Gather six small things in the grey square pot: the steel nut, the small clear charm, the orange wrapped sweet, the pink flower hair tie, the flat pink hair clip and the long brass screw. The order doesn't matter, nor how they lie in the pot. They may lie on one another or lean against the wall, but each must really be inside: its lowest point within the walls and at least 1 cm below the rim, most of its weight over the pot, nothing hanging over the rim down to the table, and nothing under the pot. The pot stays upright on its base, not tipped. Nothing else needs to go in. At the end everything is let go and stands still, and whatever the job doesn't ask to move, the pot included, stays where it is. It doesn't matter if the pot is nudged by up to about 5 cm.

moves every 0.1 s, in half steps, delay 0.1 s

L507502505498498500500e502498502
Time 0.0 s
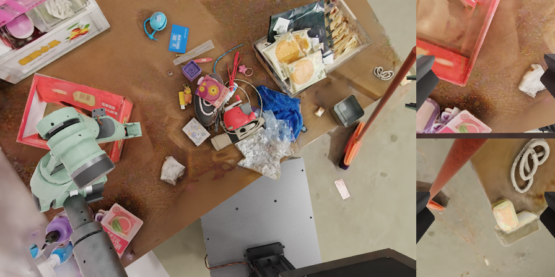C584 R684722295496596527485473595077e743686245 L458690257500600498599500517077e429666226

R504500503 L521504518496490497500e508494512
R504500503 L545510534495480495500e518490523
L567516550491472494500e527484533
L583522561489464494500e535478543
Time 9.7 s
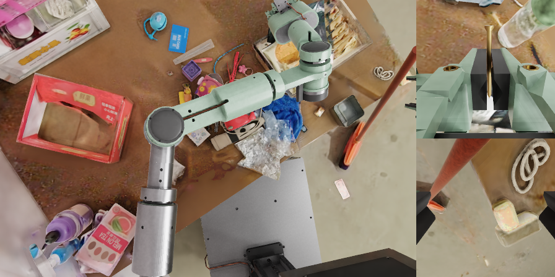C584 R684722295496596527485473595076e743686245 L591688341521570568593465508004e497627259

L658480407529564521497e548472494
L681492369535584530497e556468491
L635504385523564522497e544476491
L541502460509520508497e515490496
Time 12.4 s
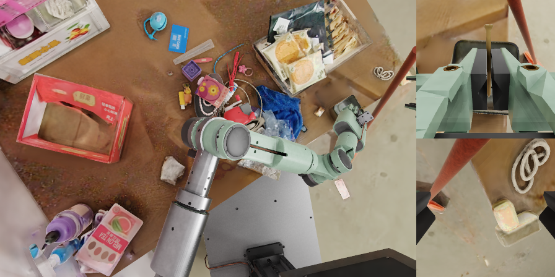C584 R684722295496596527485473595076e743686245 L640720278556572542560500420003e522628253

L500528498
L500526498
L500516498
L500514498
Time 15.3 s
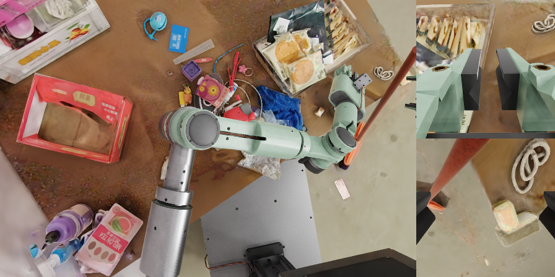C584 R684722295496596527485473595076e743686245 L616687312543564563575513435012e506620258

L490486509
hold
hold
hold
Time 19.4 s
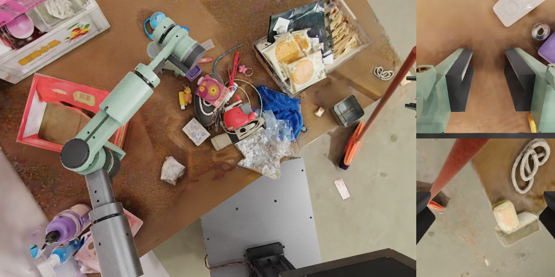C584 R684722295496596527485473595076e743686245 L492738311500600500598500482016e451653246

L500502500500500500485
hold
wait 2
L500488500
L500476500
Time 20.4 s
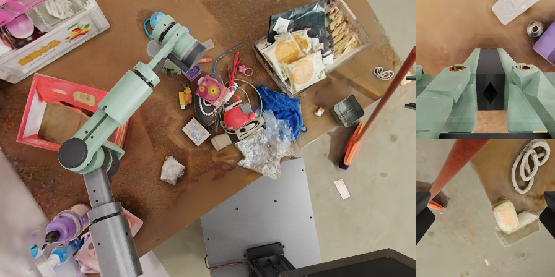C584 R684722295496596527485473595076e743686245 L492733311500600500598500482000e450651247

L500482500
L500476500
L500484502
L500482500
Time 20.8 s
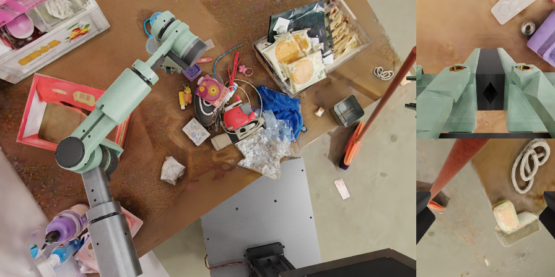C584 R684722295496596527485473595076e743686245 L492729311500600500598500482000e450649247

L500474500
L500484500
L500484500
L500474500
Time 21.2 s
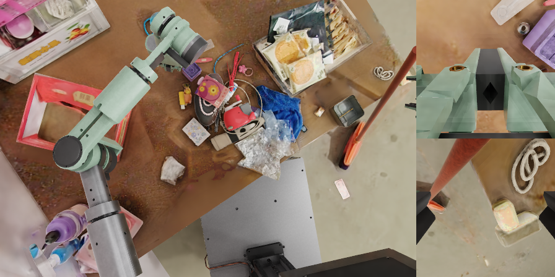C584 R684722295496596527485473595076e743686245 L492726311500600500598500482000e449647248

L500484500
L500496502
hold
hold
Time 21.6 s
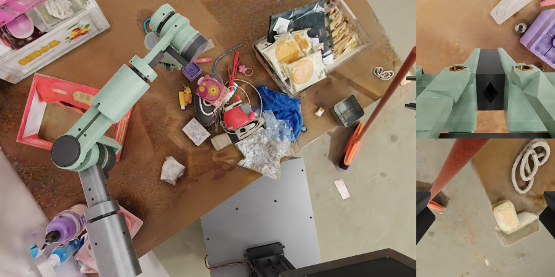C584 R684722295496596527485473595076e743686245 L492723311500600500598500482000e448646248

hold
L491500492498500500531
L480500486498500500531
L483500491500500500526
L483500491500500500508
L478500488
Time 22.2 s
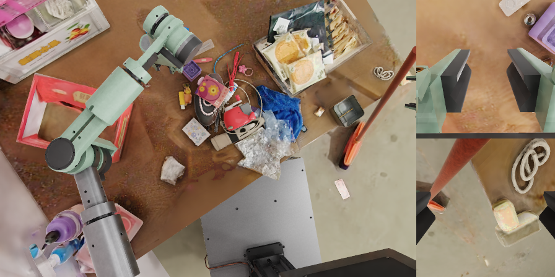C584 R684722295496596527485473595076e743686245 L489723309500600500598500482030e446646246

L481500491
L483500491
L480500488
L483500491
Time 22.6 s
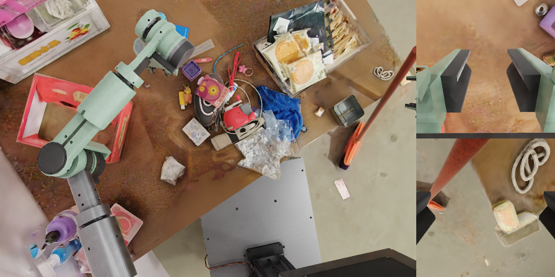C584 R684722295496596527485473595076e743686245 L484723307500600500598500482030e442646244

L483500491
L480500488
L483500491
L485500491
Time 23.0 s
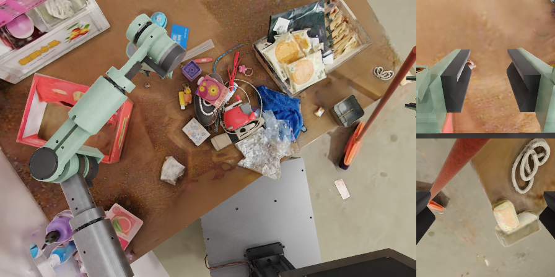C584 R684722295496596527485473595076e743686245 L481723305500600500598500482030e438646242

L483500491
L483500491
L489500494
L491500494
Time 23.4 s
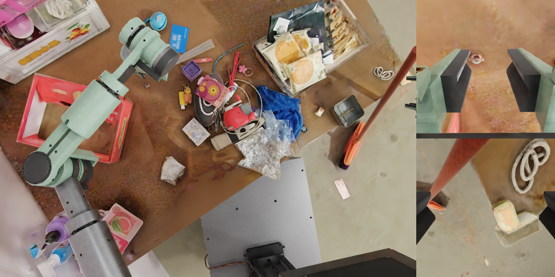C584 R684722295496596527485473595076e743686245 L478723304500600500598500482030e436646240

L489500494
L487500494
L489500494
L494500497
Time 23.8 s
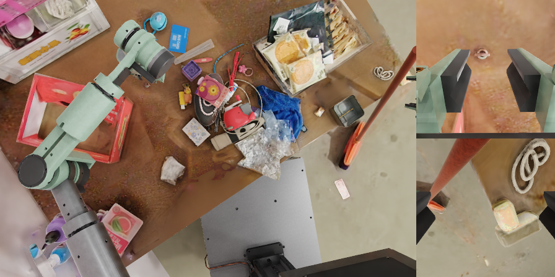C584 R684722295496596527485473595076e743686245 L475723302500600500598500482030e434647239

L496502497
L494504497
L492506497
L494506497
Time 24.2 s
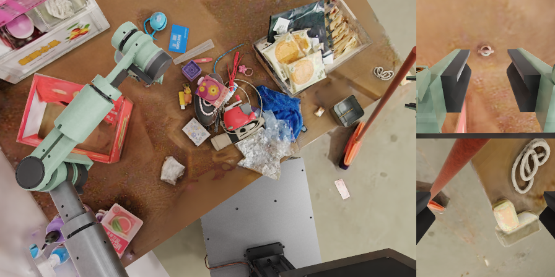C584 R684722295496596527485473595076e743686245 L474723301500600499598500482030e433647238

L498502498
L500502500
L500506500
L500506500
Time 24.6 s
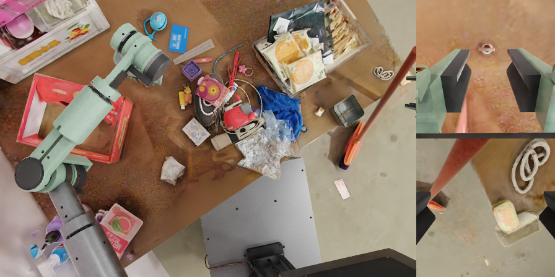C584 R684722295496596527485473595076e743686245 L474724301500600499598500482030e432647238

L500504500
L498504500
L500504500
L500506500
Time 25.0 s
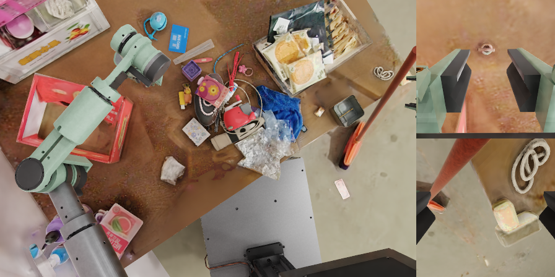C584 R684722295496596527485473595076e743686245 L474725301500600499598499482030e432648237

L500506502
L500504502
L500504500
L500506500
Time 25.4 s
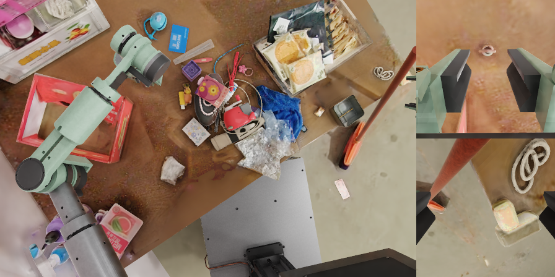C584 R684722295496596527485473595076e743686245 L474726301500600499598499482030e432648237

L500506500
hold
hold
hold
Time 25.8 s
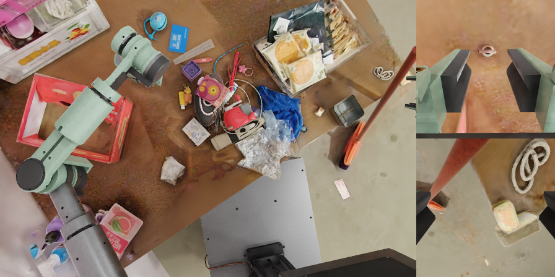C584 R684722295496596527485473595076e743686245 L474727301500600499598499482030e432649237

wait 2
L500510500
L498518498502500500500
L498522498
L500522500
L500520500
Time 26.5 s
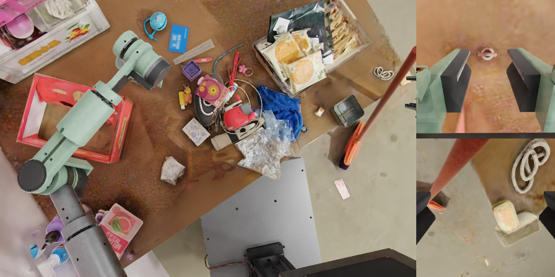C584 R684722295496596527485473595076e743686245 L474731301500600500598500482030e432650236

L500522500
L500522500
L500522498
L500516500
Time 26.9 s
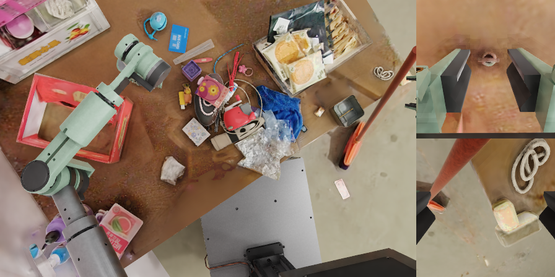C584 R684722295496596527485473595076e743686245 L474735301500600500598500482030e433652236

L500512500
L500508500
L500506500
hold
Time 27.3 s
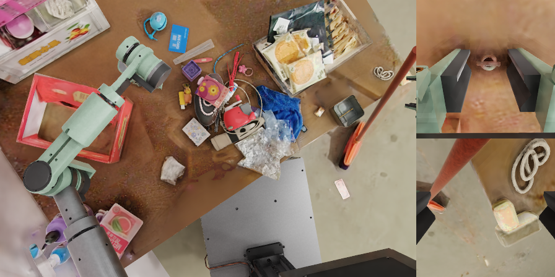C584 R684722295496596527485473595076e743686245 L474737301500600500598500482030e433653235

hold
L500500500500500500470
L500500500500500500470
L500500500500500500481
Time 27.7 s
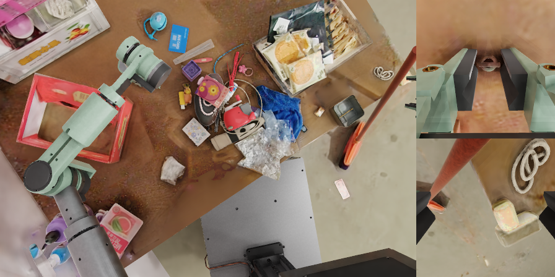C584 R684722295496596527485473595076e743686245 L474738301500600500598500482012e433653235

L500500498500500500490
L500500500500500500490
L498500500500498500490
L500488500
L500476500
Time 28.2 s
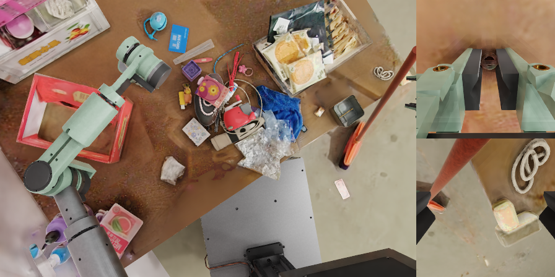C584 R684722295496596527485473595076e743686245 L474737301500600500598500482012e433653236

L500486498
L500484500
L500474500
L500484500
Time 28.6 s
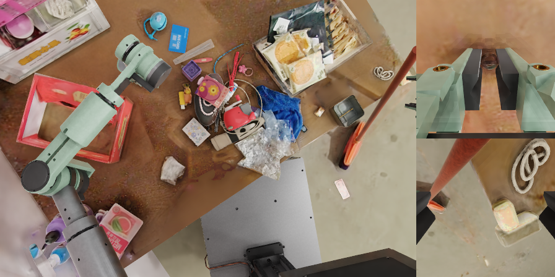C584 R684722295496596527485473595076e743686245 L474733301500600500598500482012e433652236

L500484500
L500474500
L500484500
L500484500
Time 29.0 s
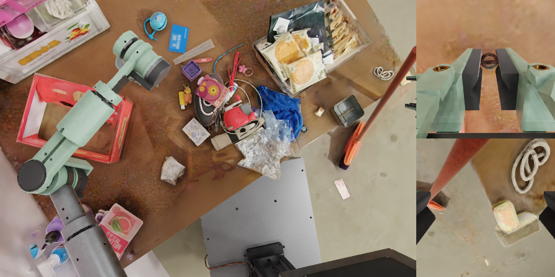C584 R684722295496596527485473595076e743686245 L474729301500600500598500482012e432650236

L498476500
L500484502
L500482500
L500474500
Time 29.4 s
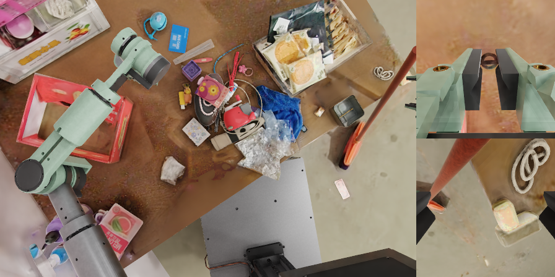C584 R684722295496596527485473595076e743686245 L474725301500600500598500482011e432648237

L500484500
hold
hold
hold
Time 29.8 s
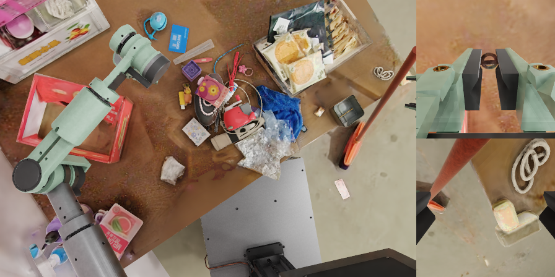C584 R684722295496596527485473595076e743686245 L474723301500600500598500482011e435646240

hold
L548488514505512497490e518496515
L675450544516544487490e566482552
L818402552530578477490e623458586
L717430527521552485490e584468555
L739412492525560486490e601456552
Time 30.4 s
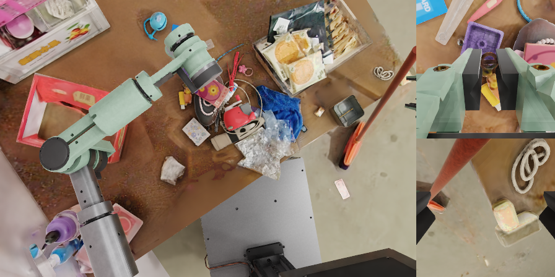C584 R684722295496596527485473595076e743686245 L519709308515598512584494446011e451640250

L833376451535590484490e649430564
L723414455522558488490e601450540
L656436441517544493490e579456522
L643446437517544495490e576458517
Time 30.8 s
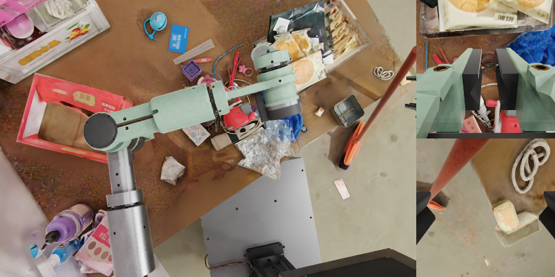C584 R684722295496596527485473595076e743686245 L567691299529593520550502414011e470631258

L579470463509524497490e543478507
L509496497
hold
hold
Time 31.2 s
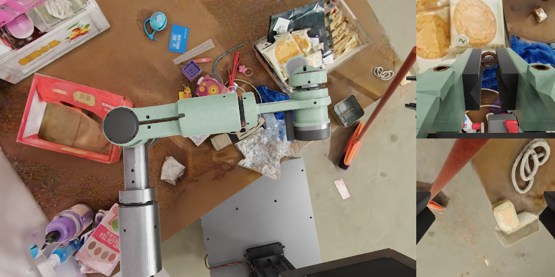C584 R684722295496596527485473595076e743686245 L578687294534592520540505408011e479628259

hold
L527518498498502498490e514512500
L591560491498508489490e555542499
L661608475499516484490e595574492
L699634453499520480490e623594478
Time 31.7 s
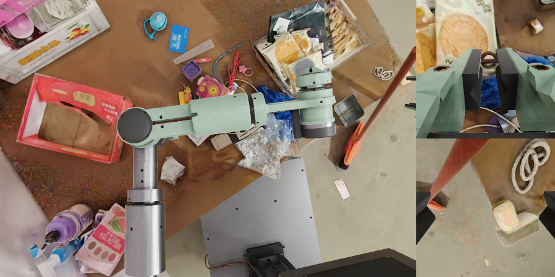C584 R684722295496596527485473595076e743686245 L596699293541590517535502406011e489636258

L702632435500520478490e626596463
L673606426501520482490e609578458
L612564438502514488490e572550468
L543524475501504494490e525520486
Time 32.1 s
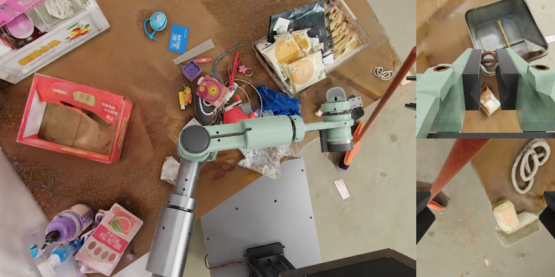C584 R684722295496596527485473595076e743686245 L632721279554583511522499402011e509650252

L507504497
hold
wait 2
L508510501500500500507
L514518502
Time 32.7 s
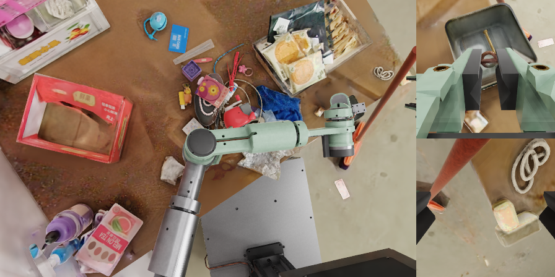C584 R684722295496596527485473595076e743686245 L633722280555583512522499403011e512653250

L516520503
L516522501
L516522501e518488499
L516520501e520484499
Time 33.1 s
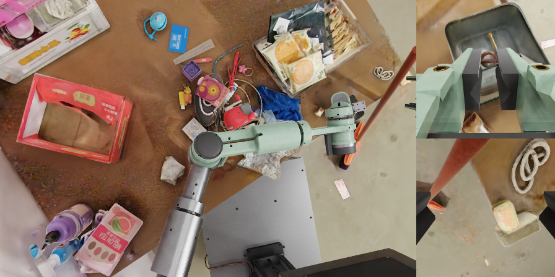C584 R684722295496596527485473595076e743686245 L636727280555583512522499402011e515653249

L510522502
L506522501
L502518500
L502514498
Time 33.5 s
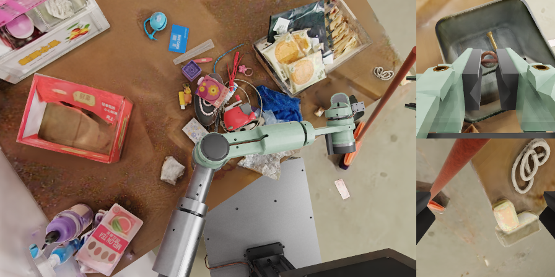C584 R684722295496596527485473595076e743686245 L638731281555583512522500402011e518653249

L502508498500500500514e504490503
L500502500500500500511e501486504
L500498500500500500508
hold
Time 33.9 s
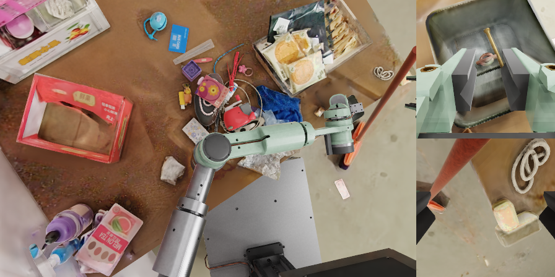C584 R684722295496596527485473595076e743686245 L638732280555583512522499402021e518652249

hold
hold
L498490500
L494480499
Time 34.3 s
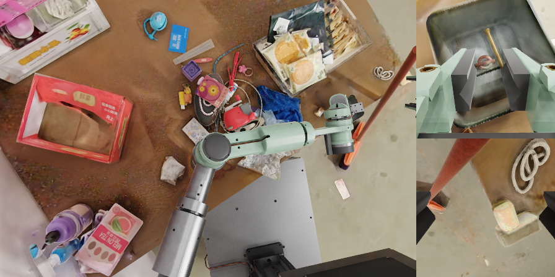C584 R684722295496596527485473595076e743686245 L638732280555583512522499402021e517651249

L492476499
L490474500
L492474499e489470514
L492476499e490468512
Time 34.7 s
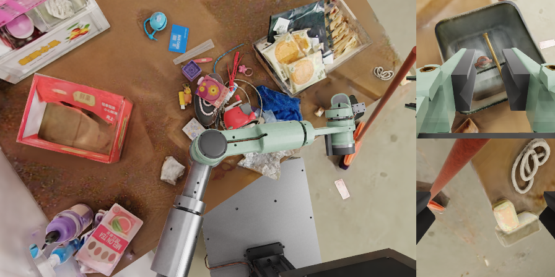C584 R684722295496596527485473595076e743686245 L636726279555583512522499403021e515648251

L492474501
L492476501
L494486499
L498496500
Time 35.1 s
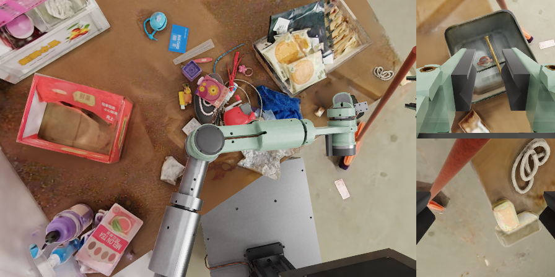C584 R684722295496596527485473595076e743686245 L635722279555583512522500402021e513644253

hold
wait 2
L487484518505502505500e495486505
L449440562516506513500e481454517
L407382606527508523500e463416528
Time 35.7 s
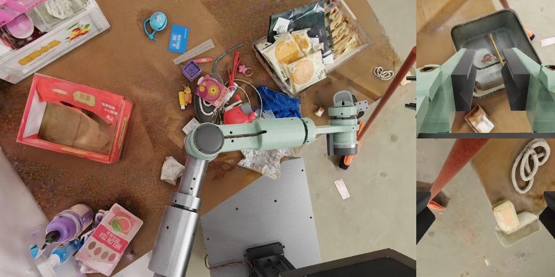C584 R684722295496596527485473595076e743686245 L630717284551584515519505402021e511638255

L378338621532510528500e455392527
L375320604529512529500e452386520
L389336578524508524500e460400511
L430392541516504515500e473436504
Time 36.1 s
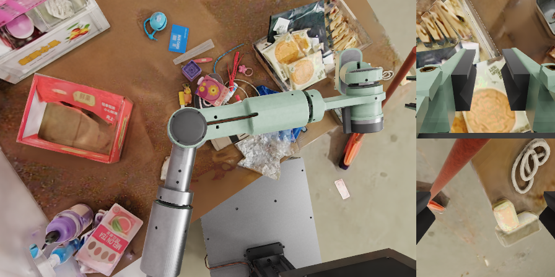C584 R684722295496596527485473595076e743686245 L605681307535588530508530405021e503620259

L473456516507502505500e488474500
L495490503
hold
hold
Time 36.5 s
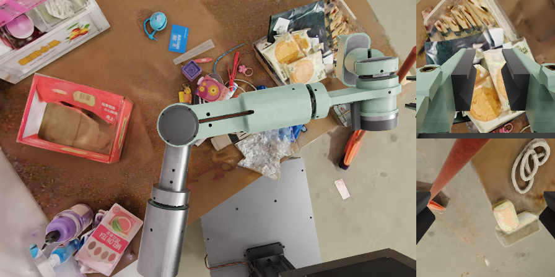C584 R684722295496596527485473595076e743686245 L601676309533588533506533406021e500615259

hold
L486506512500498502500e498506500
L446524542497496508500e487522502
L394552571491492515500e475544504
L344582583486486520500e463562504
L305610572478484523500e453574500
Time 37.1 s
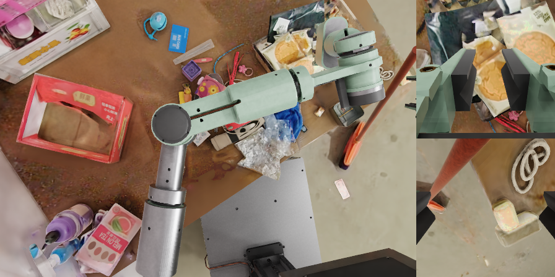C584 R684722295496596527485473595076e743686245 L581686321523593529507528404021e495623260

L279630547471486526500e450580496
L283634510468490523500e451576492
L304624481466490519500e455568488
L345600467469492513500e467552488
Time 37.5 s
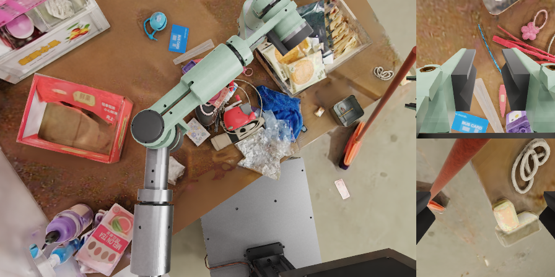C584 R684722295496596527485473595076e743686245 L535713326504600508512508401021e486637258

L407560472480496509500e481532493
L466522488493498503500e492512497
L494504497
hold
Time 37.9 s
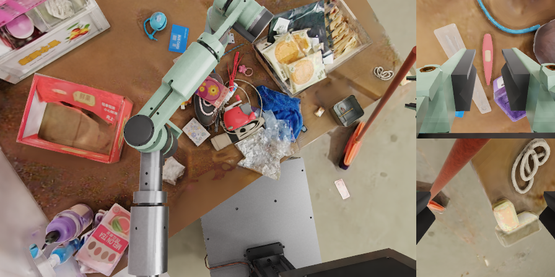C584 R684722295496596527485473595076e743686245 L523721322501600500513500401021e483642257

hold
hold
L500512502
L500524502
L500516500
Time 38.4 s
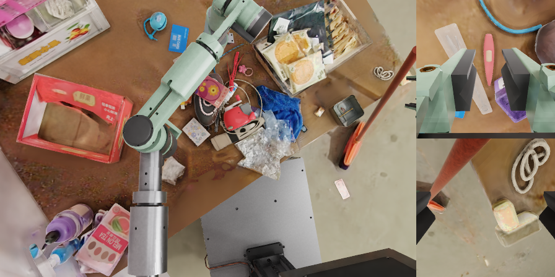C584 R684722295496596527485473595076e743686245 L523722323501600500513500401021e483643257

L502516498
L500524500
L500528500
L500528500
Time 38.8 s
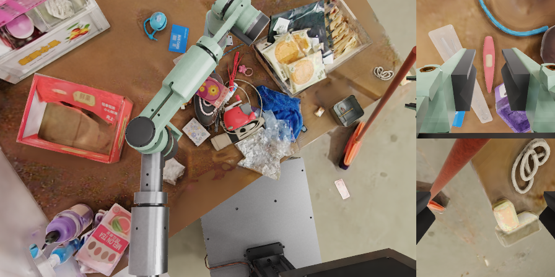C584 R684722295496596527485473595076e743686245 L523728322501600500513500401021e484645256

L500516500
L500516500
L500524500
L500528498
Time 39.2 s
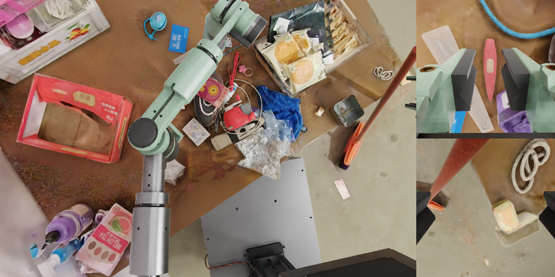C584 R684722295496596527485473595076e743686245 L523732323501600500513500401021e485647256

L500528498
L500516500
L500508500
L500510500
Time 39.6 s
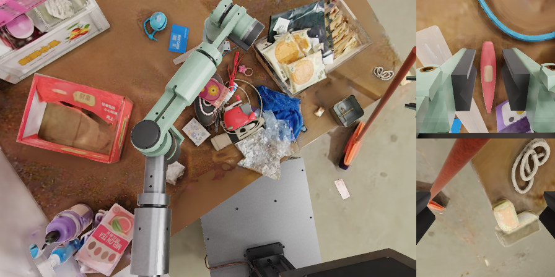C584 R684722295496596527485473595076e743686245 L523736322501600500513499401021e485649255

L500508500
L500506500
L502504500
hold
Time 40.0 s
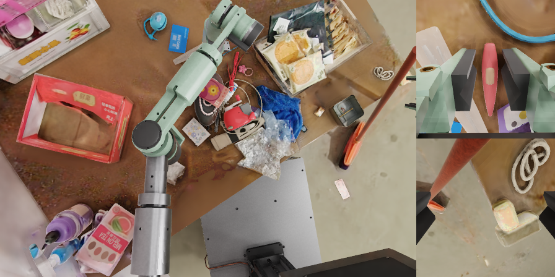C584 R684722295496596527485473595076e743686245 L523737322501600500513500401021e486650255

L500500500500500500485
L500500500500500500485
L500500500500500500492
L500500500500500500495
